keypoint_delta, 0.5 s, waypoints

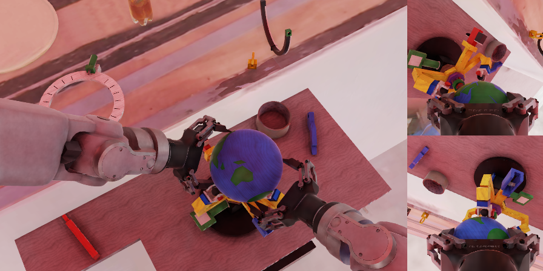R 116 783 305, -48 61 63, -63 27 -73, 102. L 39 768 349, 67 69 28, 27 -57 78, 102. Camera 882, 0 89 46, 100 0 0

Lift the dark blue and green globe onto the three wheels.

R496508499493497498501495503 L504510496503498496501499497
